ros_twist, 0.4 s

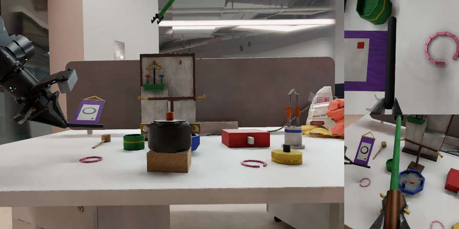R 280 -57 333, 82 37 -44, 40 -92 -1, 14. L 469 263 87, 51 -46 -73, -85 -14 -51, 8. Camera -32 -14 118, 100 3 -3, 3 -100 -2

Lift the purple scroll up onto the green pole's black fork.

right_twist: {linear: {x: 0.000, y: 0.000, z: 0.000}, angular: {x: 0.00, y: 0.00, z: 0.00}}
right_gripper: {position: 0.000}
left_twist: {linear: {x: 0.043, y: -0.107, z: 0.066}, angular: {x: 0.18, y: -0.67, z: 0.11}}
left_gripper: {position: 0.000}
